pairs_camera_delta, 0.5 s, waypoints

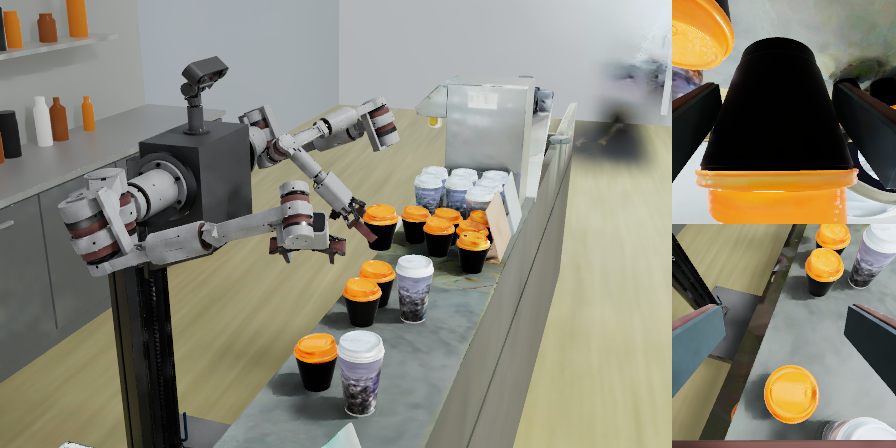R -49 67 1493, 5 37 93, 100 2 -6, 77. L 98 24 1934, 70 70 13, 17 -34 92, 71. Camera 837, 0 -94 -34

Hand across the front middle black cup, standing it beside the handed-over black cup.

R: position x=+19 y=+0 z=+47 rotation rx=+0.1 ry=-9.1 rz=-2.8 grip=+1 | L: position x=-66 y=+40 z=-137 rotation rx=+0.1 ry=+34.7 rz=+12.5 grip=-3
